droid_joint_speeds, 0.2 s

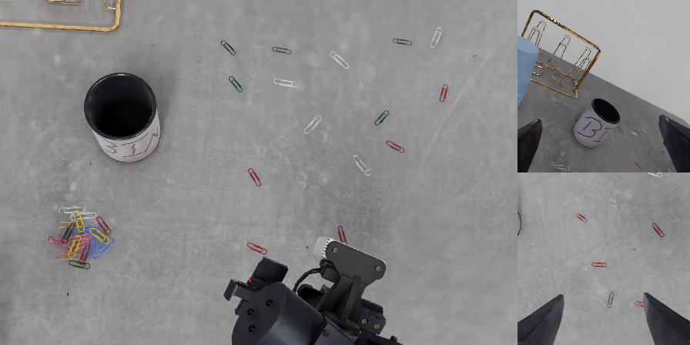R joints 55 77 60 -49 24 74, 233 -89 149, 52 8 -85, -32 -91 -27, 61. L joints 0 3 16 -17 14 -34, 220 254 220, 96 -25 -10, -15 -81 56, 88. Camera 154 -3 868, 27 -6 -96, 0 -100 6

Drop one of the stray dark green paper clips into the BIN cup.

[-0.31, 1.20, 0.68, -0.37, -0.92, 0.23, 0.32, 0.00, 0.00, 0.00, 0.00, 0.00, 0.00, 0.00]
